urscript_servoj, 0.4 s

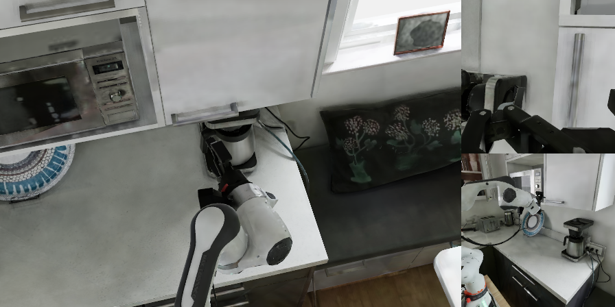R joints -34 -38 5 -129 75 134 12, 516 -125 527, 93 25 -26, 25 5 97, 88. Camera -223 -19 1735, 51 -11 -85, -20 -98 0
servoj([-0.5852, -0.6577, 0.0892, -2.2573, 1.3096, 2.3409, 0.2033])
rq_move(0)

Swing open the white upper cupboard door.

servoj([-0.6036, -0.6502, 0.0863, -2.2468, 1.3774, 2.3751, 0.1877])
